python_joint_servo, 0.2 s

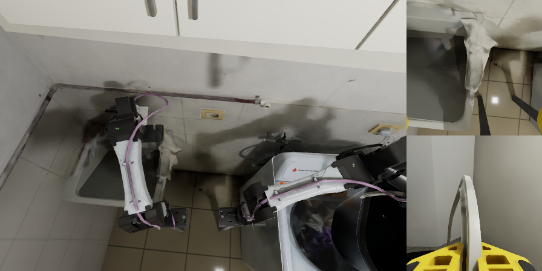R joints -76 80 100 -12 60 -10, -54 -541 544, -72 -69 7, -69 72 7, 8. L joints 13 78 97 -84 6 11, 274 223 305, 44 0 -90, 1 -100 1, 94. Camera -96 20 988, 47 -2 -88, -2 -100 2
right.servo_j([-1.320, 1.402, 1.747, -0.208, 1.048, -0.181])
right.gripper.move(0.008)
left.servo_j([0.233, 1.359, 1.698, -1.464, 0.099, 0.191])
left.gripper.move(0.094)

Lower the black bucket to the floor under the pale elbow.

right.servo_j([-1.229, 1.330, 1.790, -0.349, 0.997, -0.230])
right.gripper.move(0.000)
